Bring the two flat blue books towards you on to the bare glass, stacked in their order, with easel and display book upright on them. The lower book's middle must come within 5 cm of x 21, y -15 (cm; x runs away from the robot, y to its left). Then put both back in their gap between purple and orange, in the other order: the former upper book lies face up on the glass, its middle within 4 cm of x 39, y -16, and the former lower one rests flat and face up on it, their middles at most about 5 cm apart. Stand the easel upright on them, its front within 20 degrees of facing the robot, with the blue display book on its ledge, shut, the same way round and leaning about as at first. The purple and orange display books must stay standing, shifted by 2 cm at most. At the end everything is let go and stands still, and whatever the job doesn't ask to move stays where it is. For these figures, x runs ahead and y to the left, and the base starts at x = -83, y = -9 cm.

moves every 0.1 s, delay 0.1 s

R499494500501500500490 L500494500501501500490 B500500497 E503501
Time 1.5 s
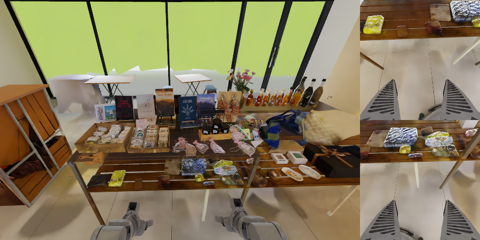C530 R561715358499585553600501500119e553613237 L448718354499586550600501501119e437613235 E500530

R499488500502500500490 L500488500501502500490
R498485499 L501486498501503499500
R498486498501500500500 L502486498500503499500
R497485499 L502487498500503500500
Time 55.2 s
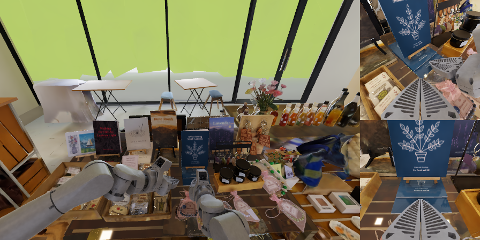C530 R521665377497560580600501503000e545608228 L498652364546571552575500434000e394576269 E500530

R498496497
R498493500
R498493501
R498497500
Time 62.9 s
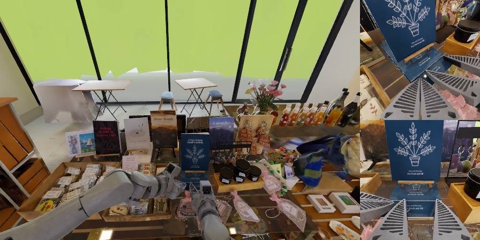C530 R524665371499546589600500501070e551606216 L507665369546571553575500434000e402584275 E500530

R500503499 L499503498
R500503499 L498503498
R500503499 L498503498
R500503499 L498503498
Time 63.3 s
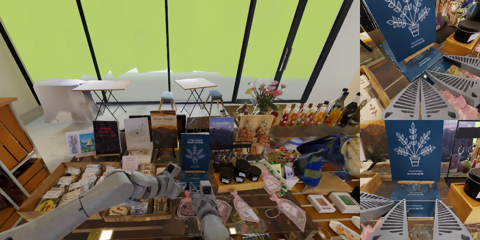C530 R524665372499546589600500501070e551606216 L507665369547571553575500434000e402584275 E500530

R500503499 L499503498
R500503499 L499503498
R500503499 L499503498
R500503499 L499503498
R500503499 L499503498
R500503499 L499503498
R500503499 L499503498
R500503499 L499503498
R500503499 L499503498
R500498499 L499503498
R500494499 L499503498
R500495505 L499503498
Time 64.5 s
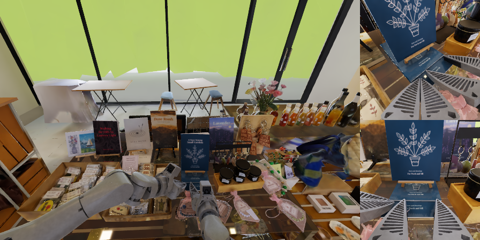C530 R522664371498547588600500502070e550606216 L506665369546571553575500434000e401583274 E500530

R500497511 L499503498
R500498514 L499503498
R501499513 L499503498
R502498515 L499503498
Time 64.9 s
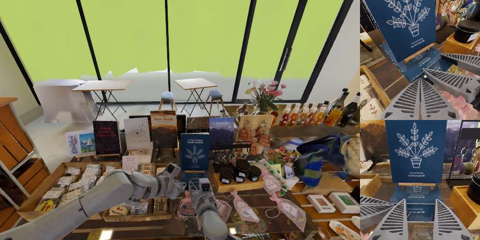C530 R521664374498547588600500503070e549607218 L506665369546571553575500434000e401583274 E500530

R503498517 L499503498
R503499512 L499503498
R503499511 L499503498
R503499514 L499503498
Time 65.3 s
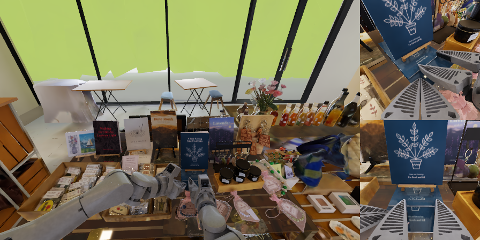C530 R521664378498547588600500503070e548608222 L506665369546571553575500434000e401583274 E500530

R504499514 L499503498
R503499515 L499503498
R503499517 L499503498
R503499515 L499503498
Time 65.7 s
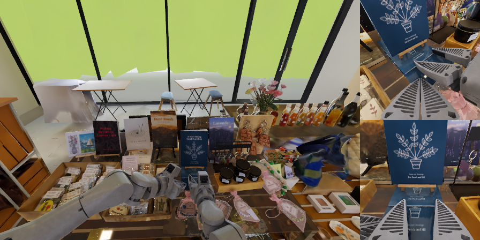C530 R521664383498547588600500503070e548608227 L506665369546571553575500434000e401583274 E500530

R503499515 L499503498
R503500516 L499503498
R503499514 L499503498
R503498515 L499503498
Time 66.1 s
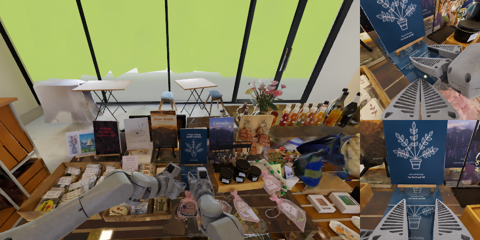C530 R521664388498547588600500503070e547609232 L506665369546571553575500434000e401583274 E500530

R503499516 L499503498
R504499515 L499503498
R503498513 L499503498
R503498513 L499503498
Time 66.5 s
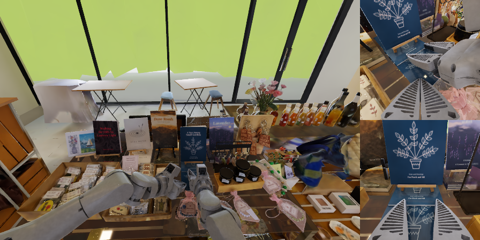C530 R521664393498547588600500503070e546609236 L506665369546571553575500434000e401583274 E500530

R503499513 L499503498
R503499512 L499503498
R503498511 L499503498
R503498511 L499503498
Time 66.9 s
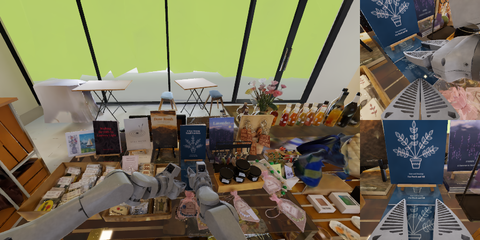C530 R521664397498547588600500503070e545609240 L506665369546571553575500434000e401583274 E500530

R503498511 L499503498
R504498512 L499503498
R504498512 L499503498
R503498511 L499503498
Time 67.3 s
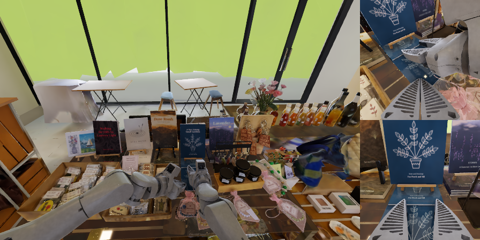C530 R521664400498547588600500503070e545609243 L506665369546571553575500434000e401583274 E500530

R503498511 L499503498
R503498511 L499503498
R503498511 L499503498
R503498511 L499503498
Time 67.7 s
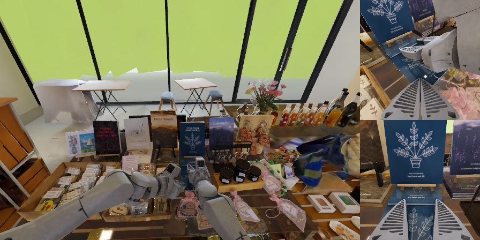C530 R521664404498547588600500503071e544608247 L506665369546571553575500434000e401583274 E500530

R504498511 L499503498
R504498511 L499503498
R503498512 L499503498
R503498512 L499503498
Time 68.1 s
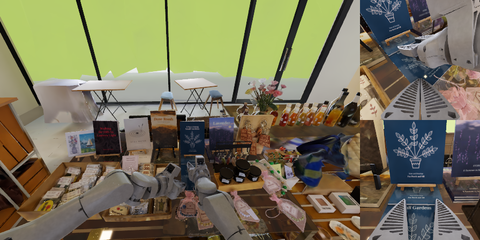C530 R521664407498547588600500503071e544608250 L506665369546571553575500434000e401583274 E500530

R503498511 L499503498
R503498511 L499503498
R503498512 L499502498
R504498512 L499502498
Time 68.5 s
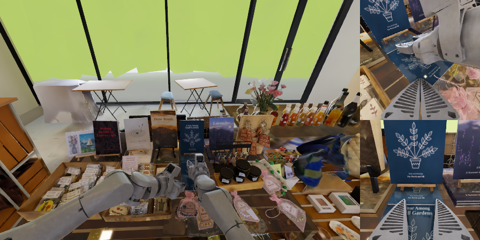C530 R520664410498547588600500503071e543607253 L506665369546571553575500434000e401583274 E500530

R504498511 L499503498
R503498511 L499503498
R503498508 L499502498
R503498507 L499502498
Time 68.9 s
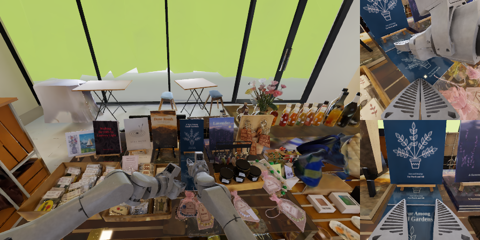C530 R521664414498547588600500503071e543606257 L506665369546571553575500434000e401583274 E500530

R503498508 L499503498
R503498509 L499503498
R503498508 L499502498
R503498507 L499502498
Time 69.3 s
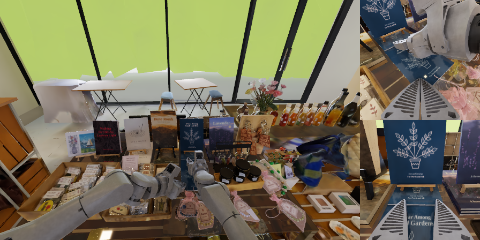C530 R520664416498547588600500503071e542606259 L506665369546571553575500434000e401583274 E500530

R503498507 L499503498
R503498507 L499503498
R503498505 L499502498
R503494499 L499502498
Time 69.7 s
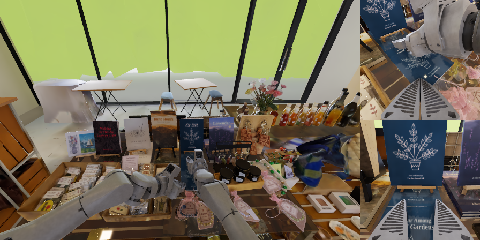C530 R520664417498547588600500503071e542605260 L506665369546571553575500434000e401583274 E500530

R504490494e507504493 L499503498
R504493495e507503494 L499503498
R502498498 L499502498
L499502498
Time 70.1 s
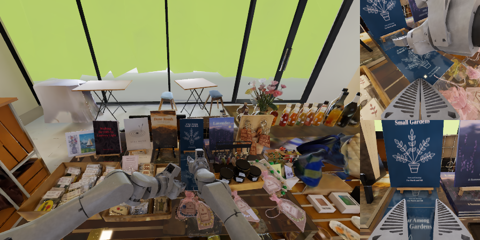C530 R521662416498547588600500502071e544606259 L506665369546571553575500434000e401583274 E500530

L499503498
R500498501 L499503498
R500498501 L499502498
L499502498
L499503498
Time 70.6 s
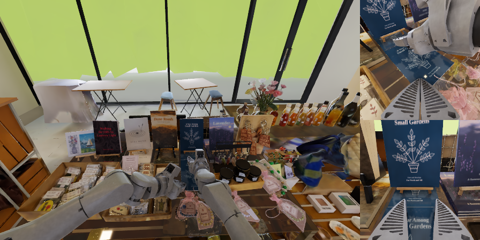C530 R522662416498547588600500502071e544606259 L506665369546571553575500434000e401583274 E500530

L499503498
L499502498
L499502498
L499503498
L499503498
L499502498
R500498497 L499496498
R500496494 L499491498
R500500494 L499491499
R500502491495499500500 L500488506499495499514
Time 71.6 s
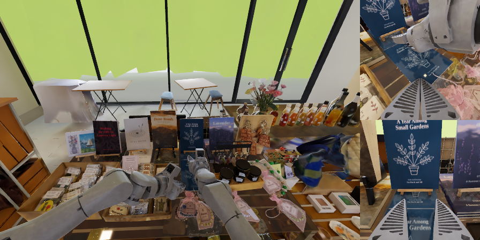C530 R521660415498546589600500502071e544606258 L505664368546572552575500434000e401583274 E500530

R500501486491498501500 L501486510496491497508
R503500491494499501500 L505489506497494497505
R504501491494499501500 L503493508497494498500
R504502487492499501500 L502494512495492497500
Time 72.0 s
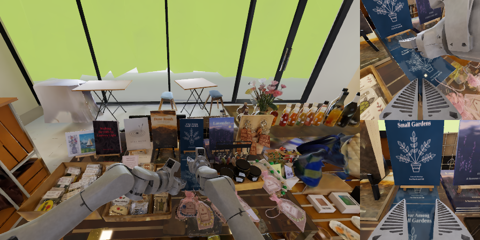C530 R520660411496553585600502504071e545607257 L505661370542573553581496441007e404585274 E500530

R504500491494499500500 L503493510497494497505
R503499491494499501500 L503493512498494498511
R504498489492499502500 L502494515496491497509
R503497493494499501500 L504494511497493497500
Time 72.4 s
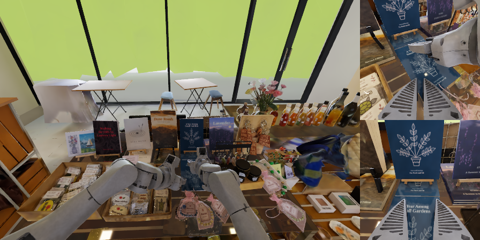C530 R521660406493561579600504506071e545606258 L504660374539575553586491451014e408588275 E500530

R503497493494499501495 L504494511497494497507
R504499489492498501495 L502495514495492497507
R504498493495499501500 L502494513497494498500
R504497493495499501500 L505494512497494497508
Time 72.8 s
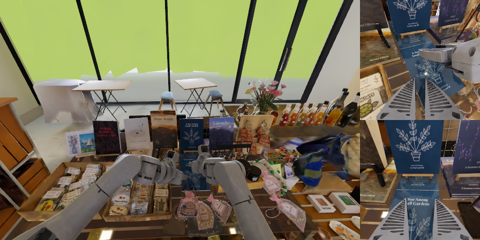C530 R522660402491568572600505508066e544605261 L504660379535577553591486460021e414591278 E500530

R504499489492499501500 L502495514496492497507e510498511
R504498492494499501500 L503495512497493498500e506496511
R504498494495499501500e505498511 L501494514498493498507
R506500493494499501500 L502495514498493497507
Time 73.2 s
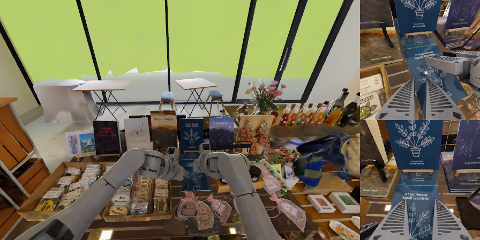C530 R522660398488574566599508510066e544604265 L504660382532580551594482470028e418591281 E500530

R510499494494499500500 L503495514498493497500
R506499496496500500500 L503494510499495498500
R504499497497500501500 L503494509499496497508
R505501496496499501500e516499511 L502495510498495497507
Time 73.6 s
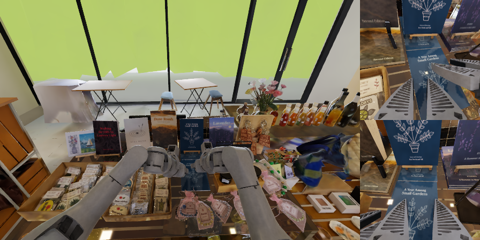C530 R524660395487578561599509510066e545603269 L505660385530581551595479477034e422592283 E500530

R507501495495499501500e525500514 L501496511498495498500
R514502497496500499500 L502495510498495498500
R510502498497500499500 L502495510499495498500
R507503498497499499496 L503496509499496498507
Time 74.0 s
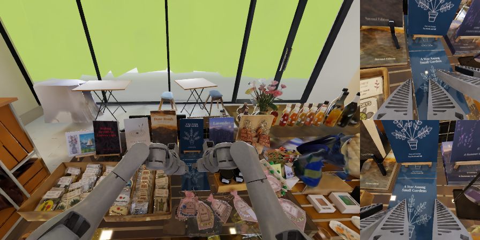C530 R525660393484581556599512511066e552603273 L504661388528582550596477484038e424592285 E500530

R506503499497499499500 L502497507499496498507
R508502500497499499500 L501496507499496498505
R506502499 L501497506499497498500
R507502500498500500500 L501497507499497498500
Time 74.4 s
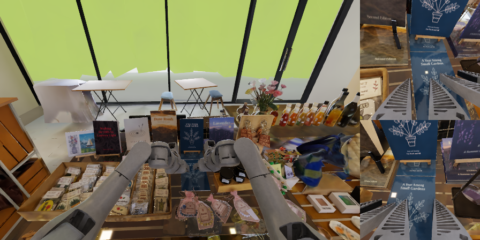C530 R526661393484583553599512511062e556602276 L505662389527583549596476489045e427592286 E500530

R504502499497500500500 L501496507499497498500
R506502500 L502496506499497498500
R505501500498499500500 L502496506500497498500
R503502499e513497507 L501496506500497498500
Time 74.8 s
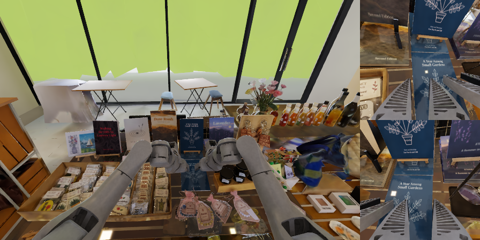C530 R528661392483585550598513511062e558601278 L505662391526583549596474492045e428592287 E500530

R505502500 L500497505
R505503502 L501499503
R502503501 L501499503
R501503501e513498503 L501499503
